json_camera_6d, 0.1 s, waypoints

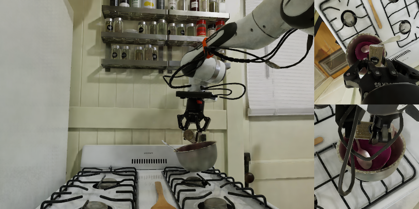R 138 137 828, -16 96 -22, -91 -6 42, 43. Camera 209, 0 -100 9
{"arm": {"position": [0.138, 0.137, 0.828], "rotation": [-0.388, -0.269, -0.881, -0.907, -0.058, 0.417], "gripper": 0.043}}

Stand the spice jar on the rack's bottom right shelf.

{"arm": {"position": [0.147, 0.097, 0.831], "rotation": [-0.380, 0.030, -0.925, -0.919, -0.127, 0.373], "gripper": 0.003}}
